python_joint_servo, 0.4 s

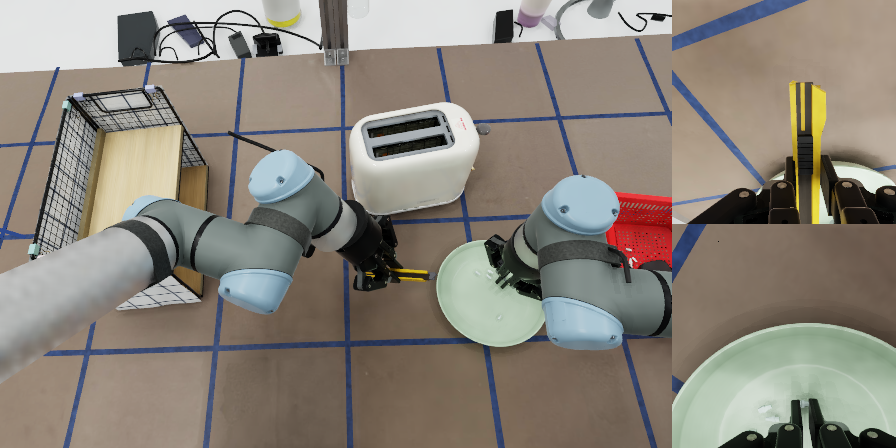R joints 83 -84 135 -143 -91 47, 413 -288 25, 0 0 -100, -81 -58 -1, 9. L joints -114 -110 -113 -45 58 -95, 415 -85 85, -16 -48 -87, 95 -31 0, 20. Camera 173 -23 799, 43 4 -90, -2 -100 -6
right.servo_j([1.448, -1.472, 2.354, -2.495, -1.584, 0.821])
right.gripper.move(0.009)
left.servo_j([-1.988, -1.914, -1.968, -0.783, 1.020, -1.656])
left.gripper.move(0.020)

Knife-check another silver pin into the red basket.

right.servo_j([1.669, -1.625, 2.228, -2.212, -1.588, 0.727])
right.gripper.move(0.000)
left.gripper.move(0.000)
